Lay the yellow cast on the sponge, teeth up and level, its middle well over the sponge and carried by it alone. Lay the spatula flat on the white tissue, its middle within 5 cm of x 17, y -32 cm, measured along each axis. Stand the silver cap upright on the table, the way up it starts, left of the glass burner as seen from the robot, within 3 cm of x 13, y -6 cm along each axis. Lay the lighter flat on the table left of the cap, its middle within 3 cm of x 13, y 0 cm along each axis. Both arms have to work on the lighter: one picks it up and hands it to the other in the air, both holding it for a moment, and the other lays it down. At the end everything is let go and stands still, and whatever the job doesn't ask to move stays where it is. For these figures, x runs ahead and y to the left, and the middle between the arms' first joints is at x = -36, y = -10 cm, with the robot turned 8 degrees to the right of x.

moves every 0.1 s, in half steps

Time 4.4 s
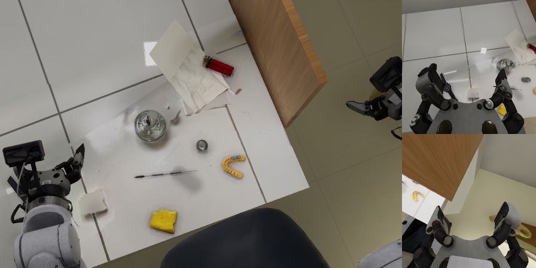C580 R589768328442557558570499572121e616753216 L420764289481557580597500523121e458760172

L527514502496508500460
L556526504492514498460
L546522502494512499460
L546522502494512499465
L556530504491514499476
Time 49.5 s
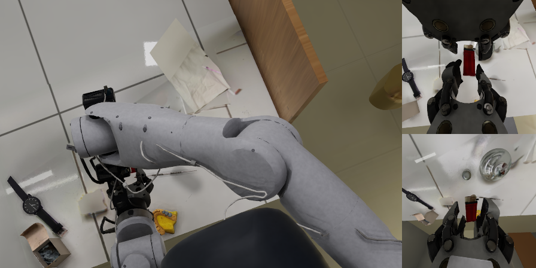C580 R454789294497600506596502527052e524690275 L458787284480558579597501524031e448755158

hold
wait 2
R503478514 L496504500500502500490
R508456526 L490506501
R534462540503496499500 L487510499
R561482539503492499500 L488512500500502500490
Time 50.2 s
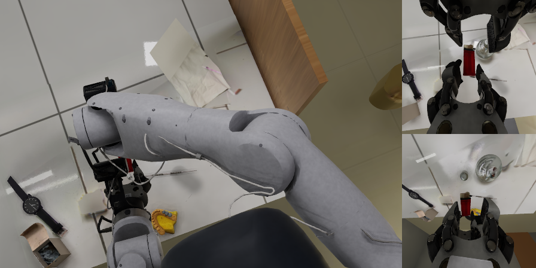C580 R456783297496600506596502529053e526685276 L456787284481558579597500523031e447755158

R574494536500490500500 L488512500
R547494524 L489508498
R547506515501486498477e525472513 L488510500497502501490
R559520510503472499477e531468514 L484516500497504501490
R554516512504480498486 L484512500
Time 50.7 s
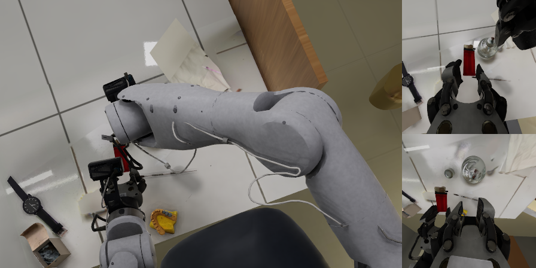C580 R471785302495600506590502544032e535676282 L453790285483558579598500521031e445754158

R537514504504480500500 L481514500499504502490
R526516492505468503500 L479518504498506499490
R530522485503464502500 L467524504497504501490
R525520485503464502500 L466524505499506502490
R521520485505462503500 L466528505497506501490
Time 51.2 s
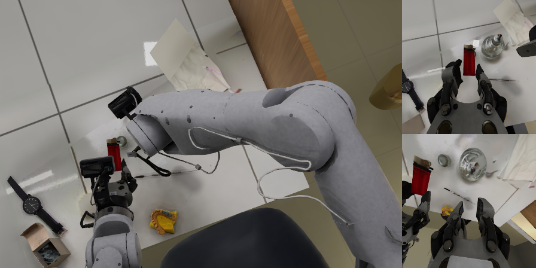C580 R476789299491599507575502566031e539673284 L449794286487559580599500516031e442753158

R518520483505462503500 L465528507497504501490
R514522481505464503500e512502507 L469528509499504502490
R512520479505464503500e511504509 L470530507499506502490
R509522473501464505500 L471532508497506501490
R509522473500462504500 L470530510
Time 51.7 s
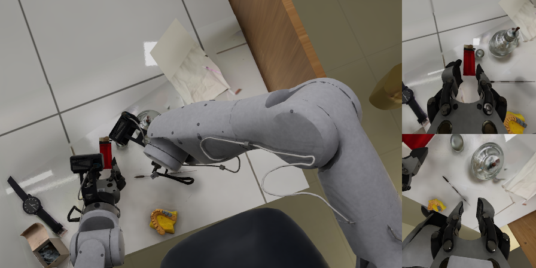C580 R478794293483598507544502590031e540673285 L442802288492560580600500510031e438752160

R512522477502462504500 L475530511497502501490
R508522479502464504500 L479532511498504499490
R507520474502464504500 L484530511
R505520477501464505500 L486528508
R506514483501478503500e506510509 L494516506
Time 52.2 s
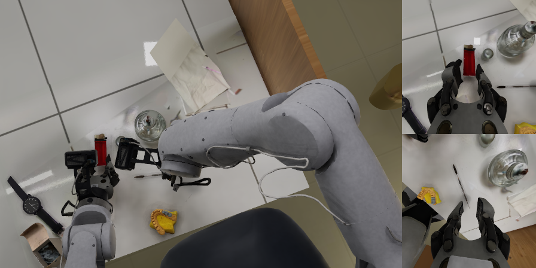C580 R479799288477597502513501599031e539673284 L437808291493560579600500508031e437753163

R506512490501482503500e510512511 L500514504499502502490
R503512483498480503500 L500512504
R505514484499482502500 L498514503
R505512489500486500500 L498510503
R503510488499486502500 L501510503
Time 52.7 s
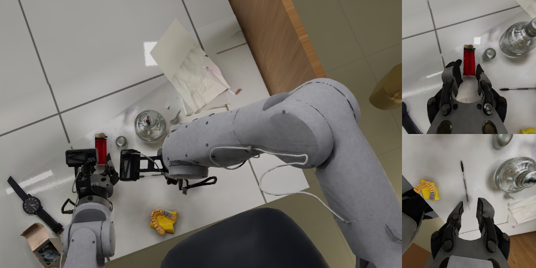C580 R479801285475597499499501600031e540675285 L437810292494560579600501507031e437754165

R502510489499486502500e508510507 L501510503
R505510489499486502500e508512510 L500510504
R503510488498488503500 L498508503
R501506494499492502500 L499506502500500500519
R505504499 L500504500498500499519
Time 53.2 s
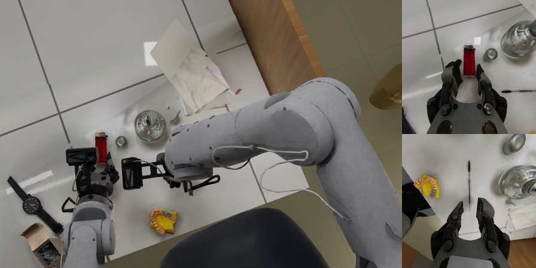C580 R479802282473596495487501599031e541676286 L437812293494560580600501507032e437754166

L501502498498500499516
hold
hold
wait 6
R492518498 L501484491
R487536494 L501466482
